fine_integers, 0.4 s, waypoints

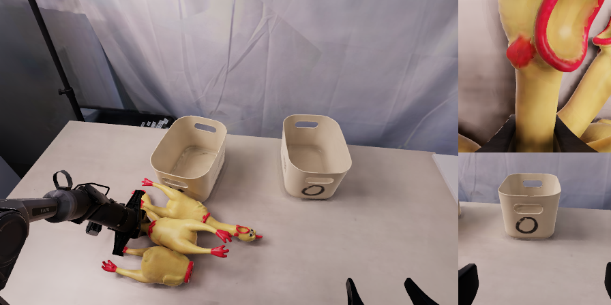R 176 -279 192, 97 10 -23, 11 -99 2, 100. L 313 247 36, 26 -31 -92, 95 -8 30, 22. Camera -21 -25 727, 68 8 -73, 12 -99 0
17563,-27900,19240,-24195,-1602,-19160,9960,31299,24665,3587,20476,18008,-85,2214

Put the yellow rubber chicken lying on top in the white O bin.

17564,-27900,19243,-24195,-1603,-19161,9960,32691,22325,12236,20986,16453,2355,0
